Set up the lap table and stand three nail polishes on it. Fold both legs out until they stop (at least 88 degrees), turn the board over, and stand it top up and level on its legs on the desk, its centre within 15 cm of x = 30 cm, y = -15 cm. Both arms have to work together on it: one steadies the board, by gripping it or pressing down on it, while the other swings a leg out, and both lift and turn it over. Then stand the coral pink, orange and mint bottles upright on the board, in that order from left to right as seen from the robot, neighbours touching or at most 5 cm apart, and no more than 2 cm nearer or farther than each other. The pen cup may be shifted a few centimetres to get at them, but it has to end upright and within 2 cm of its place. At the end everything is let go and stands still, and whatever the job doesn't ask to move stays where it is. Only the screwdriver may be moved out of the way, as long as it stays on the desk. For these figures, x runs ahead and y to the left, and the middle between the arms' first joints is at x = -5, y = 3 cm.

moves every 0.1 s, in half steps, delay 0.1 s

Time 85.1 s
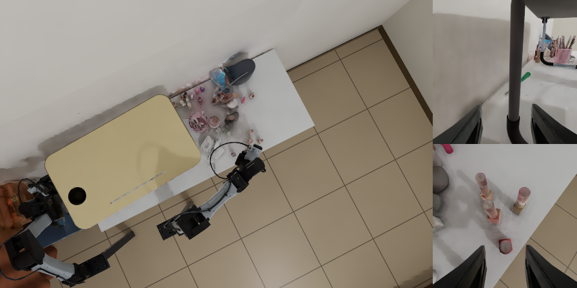C585 R543840274527574561592499462040 L324833251560498580580500440049

R499512502500496506500
R499512502
R500510504
R500510504
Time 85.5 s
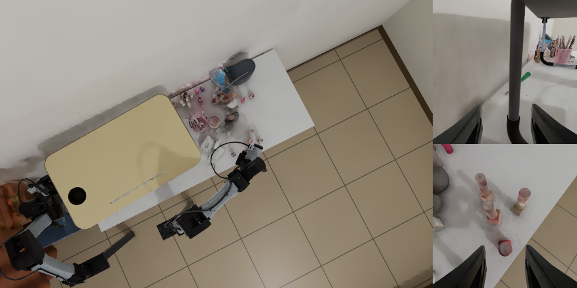C585 R543840275525574562593500462040 L324833251560498580580500440049

R499510502
R498508499
hold
hold
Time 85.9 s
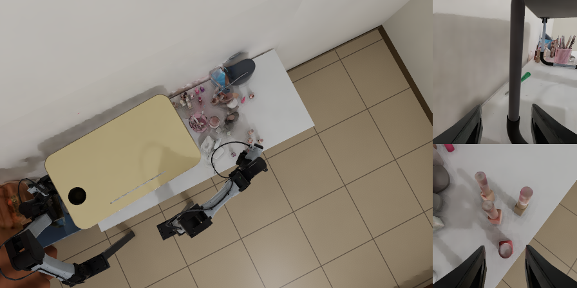C585 R543841275524575562593501463040 L324833251560498580580500440049

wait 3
R503518503501502498500
R506536507
R507554509
R504566508
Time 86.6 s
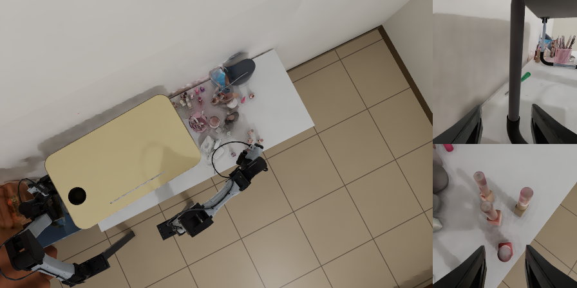C585 R544844276524575562593501463040 L324833251560498580580500440049

R502558505
R502544505
R504522506
R501512503
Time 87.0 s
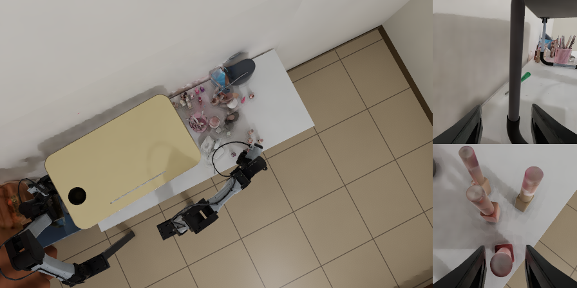C585 R544852276523575562593502463040 L324833251560498580580500440049

R500508500500502496460
R498510499499502497460
R497510497498502499483
R498510495498504499486
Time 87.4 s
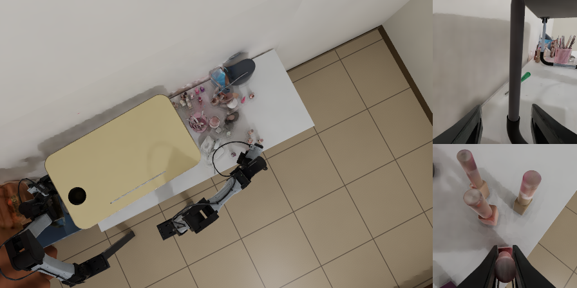C585 R545852276524574562593501463015 L324833251560498580580500440049

R498510495498502499486
R496510494497502501486
R494486493
R494460493
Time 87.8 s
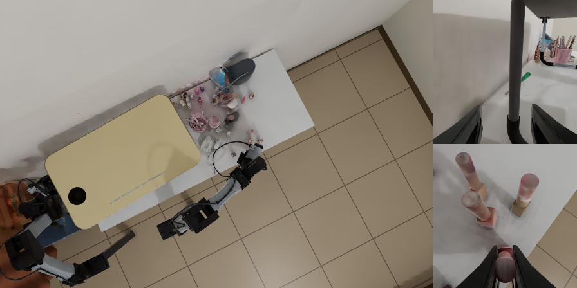C585 R546852277525573563593500463015 L324833251560498580580500440049

R481430487493502506490
R470400483490502509490
R447364482495496509490
R429338484500492506490
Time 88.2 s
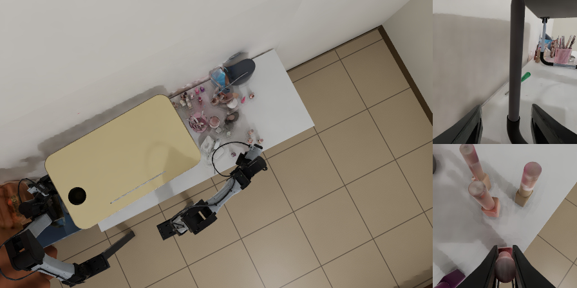C585 R542846274521579558593503462015 L324833251560498580580500440049

R440372488502494505490
R433378484506490502490
R426380481506488502490
R408370472507484503490
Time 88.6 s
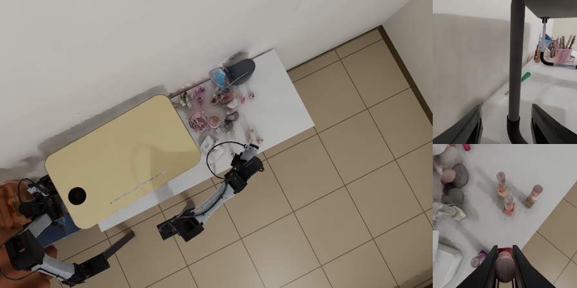C585 R534830271518580557593504465015 L324833251560498580580500440049

R396350470511480498490
R422378480512484496490
R415388475509482499490
R407398470506478502490
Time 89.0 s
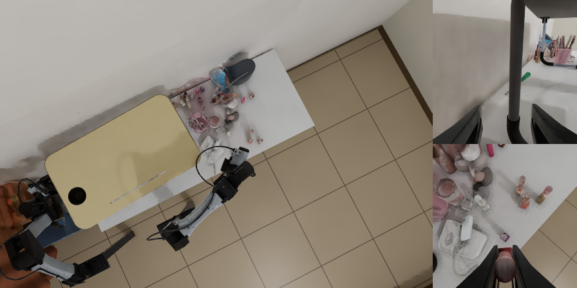C585 R522814267516578561595503470015 L324833251560498580580500440049

R394386463505474504490
R388364458511472500490
R416390469511478500490
R416396467510482497490
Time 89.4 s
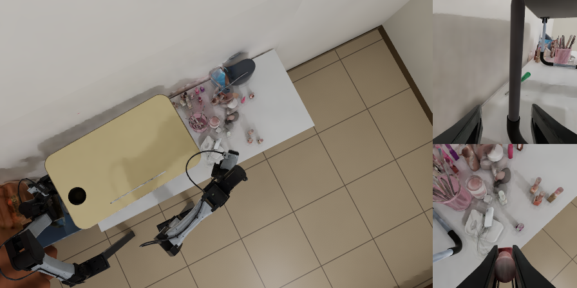C585 R509799262510577563598504479014 L324833251560498580580500440049

R414400466508484496490
R402390466509486493490
R392378464513490488490
R390400468508492490490
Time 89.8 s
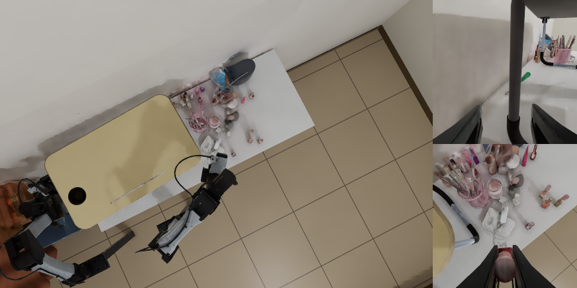C585 R497787260508575565599502487014 L324833251560498580580500440049

R397426472505496493490
R410452477499498497490
R416466486498498499490
R417464493500494500490
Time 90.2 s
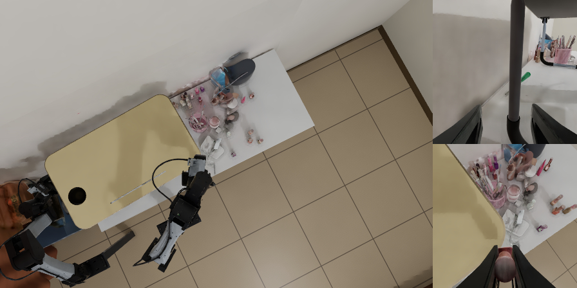C585 R481779259505576565600499494014 L324833251560498580580500440049

R416462496503492499490
R438462494504494500490
R442460500509494499490
R439458509511490500490
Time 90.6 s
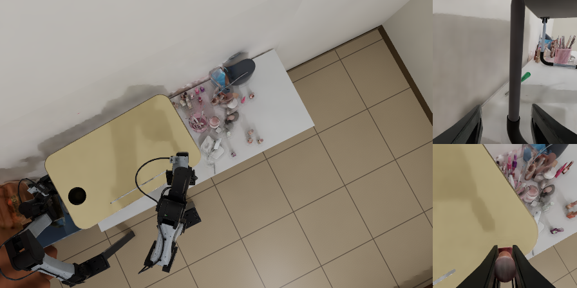C585 R468777260499577564600499502014 L324833251560498580580500440049

R427456518515486501490
R443460515515490501490
R449484506510490502490
R448500502507488503490
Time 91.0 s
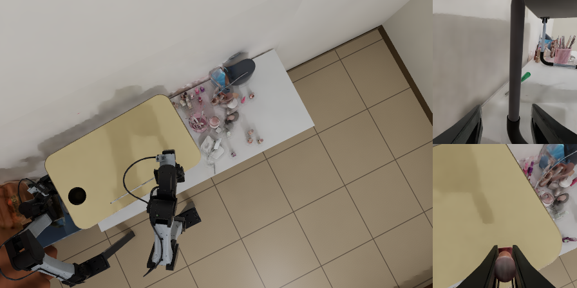C585 R457775262493576565599499511014 L324833251560498580580500440049

R442512502506484502490
R447508499507484503490
R470502500512492502490
R487498500514498503490
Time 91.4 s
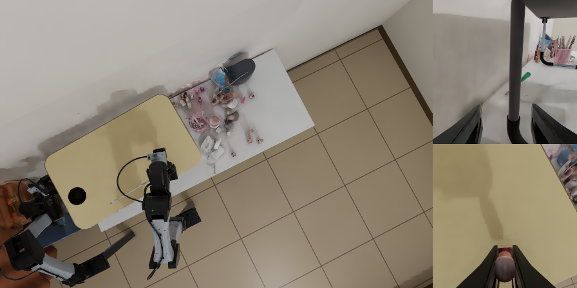C585 R448782262487579560598500521014 L324833251560498580580500440049

R496498499516500502490
R497492501516500502490
R497488503516500502490
R497486503514500503490
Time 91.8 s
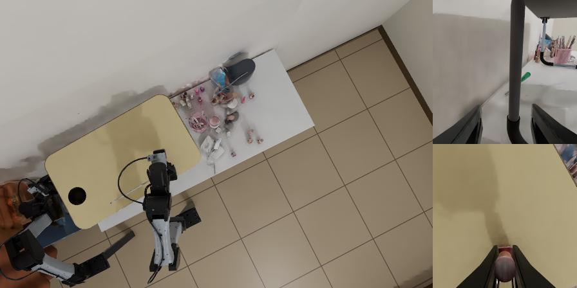C585 R449786261488578561598500520014 L324833251560498580580500440049

R497492503510500502490
R497498501508500501490
R496504499506500502490
R497504497
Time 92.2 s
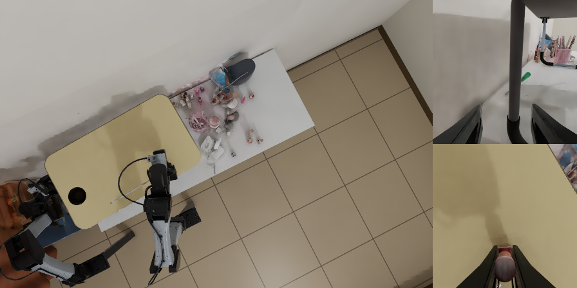C585 R448786262488575565598499520014 L324833251560498580580500440049

R498504495
R498504495
R498504493
R498504493
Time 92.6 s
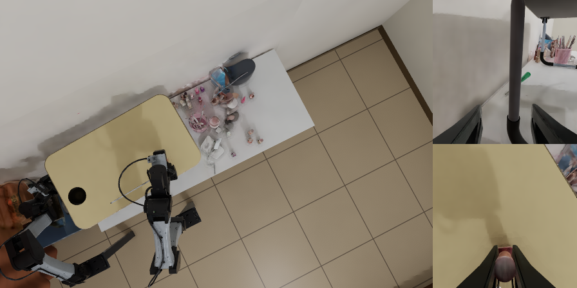C585 R448786262487574566598499520014 L324833251560498580580500440049

R498504493
R498504493
R498504493
R498504493
R498504493
R498504493
R498504493
R498504493
R498504493498498499540
R498504495498498499540
R499500497500498500531
R497482507508498501500
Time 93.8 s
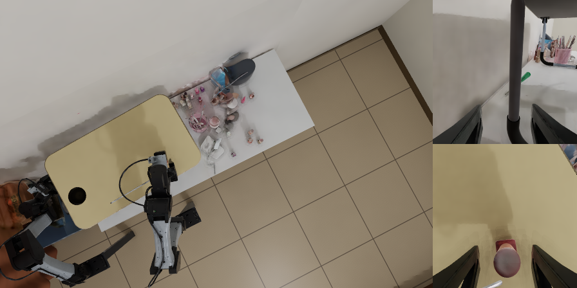C585 R448789260487578561598500520053 L324833251560498580580500440049

R499476515513500500500
R499476515511500500500
R499476515511500500500
R502450507511500500500
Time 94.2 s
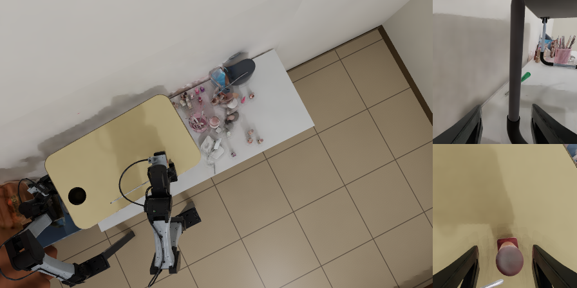C585 R448788260487577562598500520053 L324833251560498580580500440049

R503430499509500499500
R504426484498500499500
R503444469485498499500
R531460486486498497500
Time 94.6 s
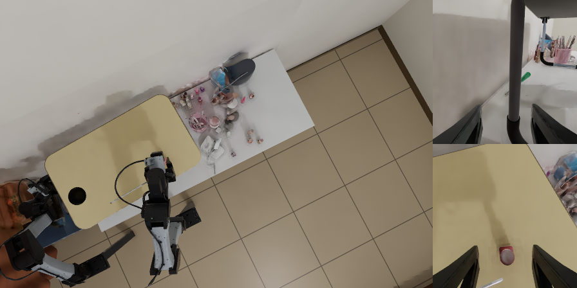C585 R448773261486571569598499520053 L324833251560498580580500440049

R556466504493498497500
R578482519500504496500
R578496525502506494500
R571506527504506495500
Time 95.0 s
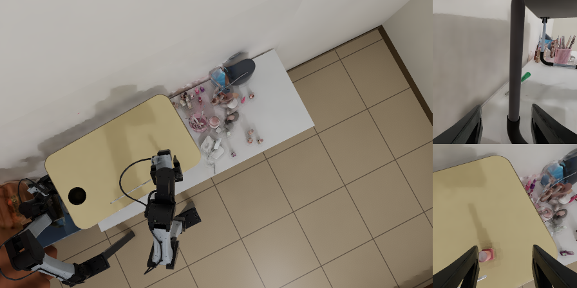C585 R459766263491570571599497515053 L324833251560498580580500440049

R550506525506502496500
R555516531505504498500
R563530532503508497500
R577540533501512498500
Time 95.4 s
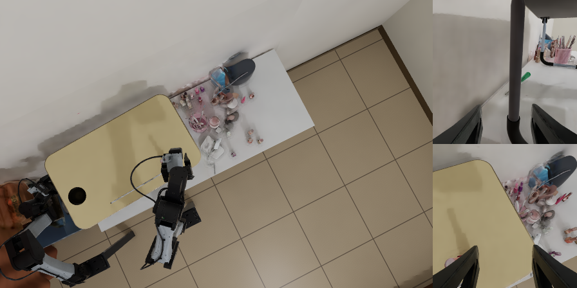C585 R469767266496568574599495510053 L324833251560498580580501440049

R582544533499514497500
R578544531501514498500
R577552533498514499500
R554544527497508501500
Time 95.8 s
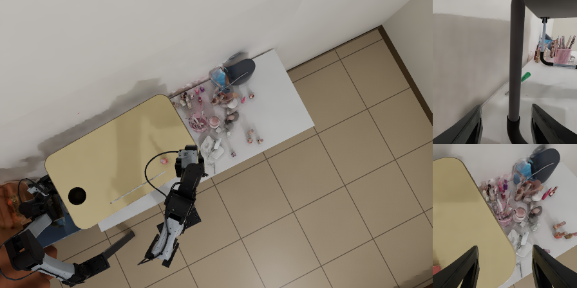C585 R481773269504568573600495500053 L324833251560498580580501440049

R556542527497508501495
R562544529497508501495
R576556530496512500500
R557550525496508500500
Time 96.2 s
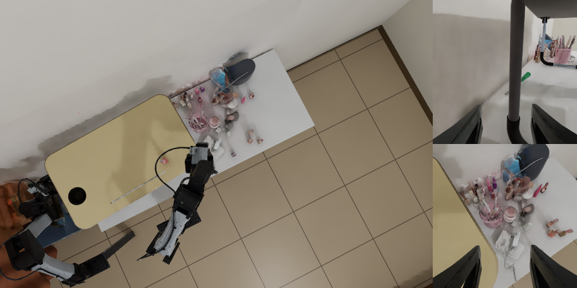C585 R491778273508568573600495494049 L324833251560498580580501440049

R557550525496508500494
R563546526498510499494
R581552530498514499500
R564548524497512501500
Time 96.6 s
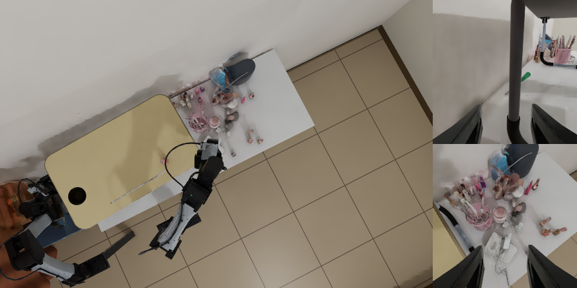C585 R500784276512569572599495488044 L324833251560498580580501440049

R562552527497510501495
R564552530500512500495
R575560532500514500500
R579576534497514501500
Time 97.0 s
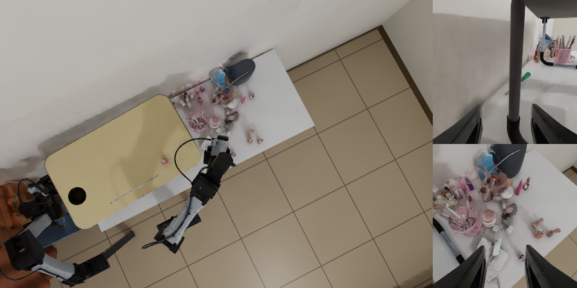C585 R508790280516568571598494483040 L324833251560498580580501440049

R576582530497516501500
R575584528497516501500
R555560518497512501500
R558560517497512501500
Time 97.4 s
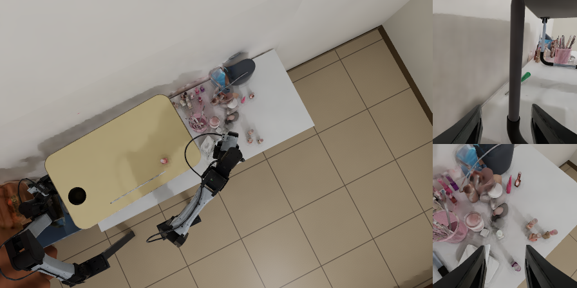C585 R517801285519569570598495478040 L324833251560498580580501440049

R561566514497512501500
R567582514497514501500
R554576509497512503500
R550578508494512504500
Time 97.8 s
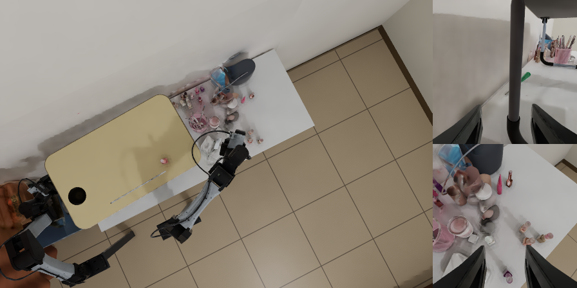C585 R525809287522569569597495475040 L324833251560498580580501440049

R553576507496512505500
R560588505494514504500
R549582499493512506500
R544588497491512507500
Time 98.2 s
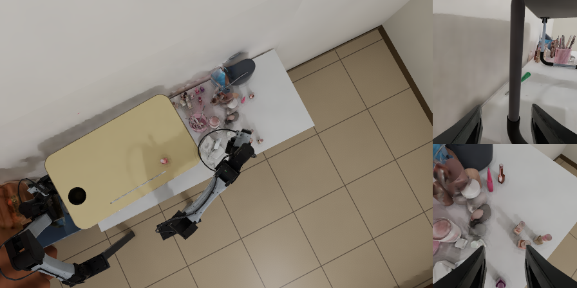C585 R531818289523570567596496471040 L324833251560498580580501440049

R542588496493510508500
R544594495490512509500
R536586490490510509500
R531580490493510508500
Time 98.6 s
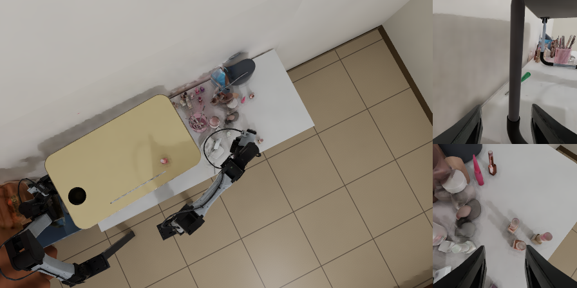C585 R537827289523572565595498468040 L324833251560498580580501440049

R529566491493508506500
R532562495496508505500
R530562494495508507500
R526556493496508505500
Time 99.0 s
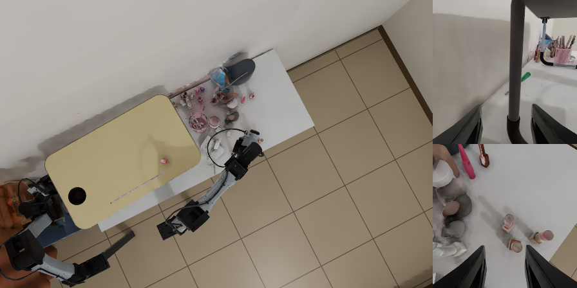C585 R540833289524573564594498466040 L324833251560498580580501440049

R520548492496508505500
R517544494496506505500
R516546491495506507500
R517550489493506506500
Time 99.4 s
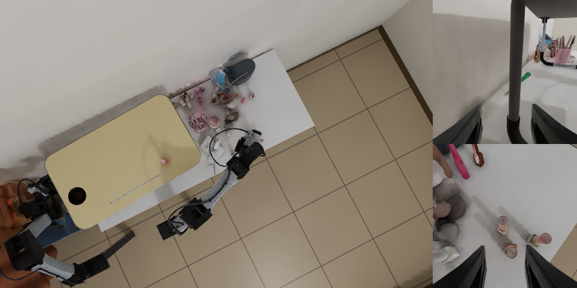C585 R542836290525573564594498465040 L324833251560498580580501440049

R517550489493506506500
R512542490496506505500
R510534491496506505500
R508530490496506505500
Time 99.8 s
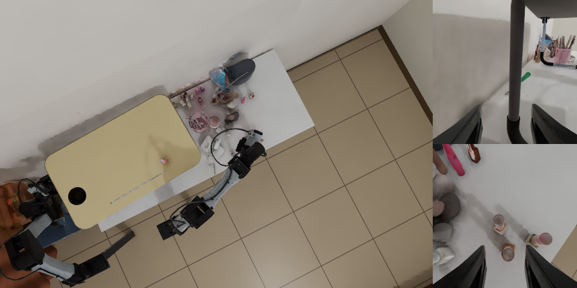C585 R543838290525573564594499465040 L324833251560498580580501440049

R506532489493504506500
R505534487493504506500
R505534487493504506500
R504530489494504504500
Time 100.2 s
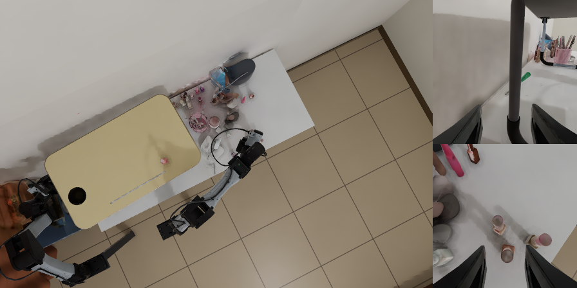C585 R544839290525573563593499464040 L324833251560498580580501440049

R502522490496504505500
R500514494
R499506497
hold
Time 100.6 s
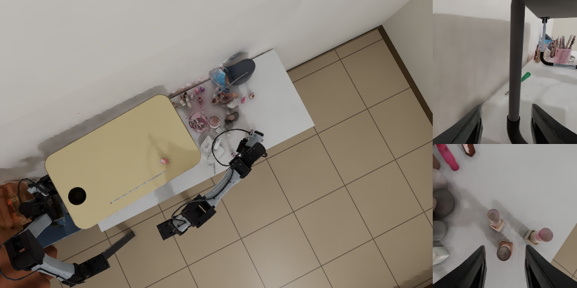C585 R544842289525575562593500463040 L324833251560498580580501440049

hold
hold
R499520502
R500538504
R502554507
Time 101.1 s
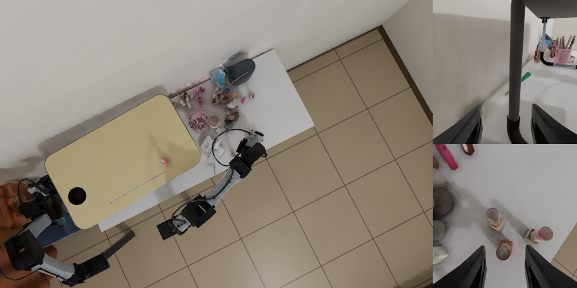C585 R544844289524575561593501462040 L324833251560498580580501440049

R505558510
R506540513
R509522516505498493500
R509502516505498493500
